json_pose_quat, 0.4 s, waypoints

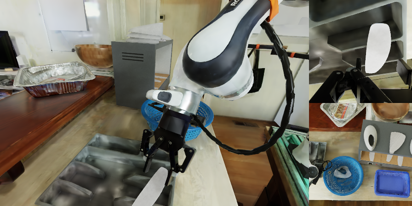R 488 371 79, 9 54 -84, -99 16 0, 56. Camera 403 608 401, 35 -83 -44, -92 -40 4
{"arm": {"position": [0.488, 0.371, 0.079], "rotation": [0.215, -0.622, 0.730, 0.184], "gripper": 0.056}}

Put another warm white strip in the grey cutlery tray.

{"arm": {"position": [0.490, 0.336, 0.139], "rotation": [0.219, -0.615, 0.735, 0.183]}}
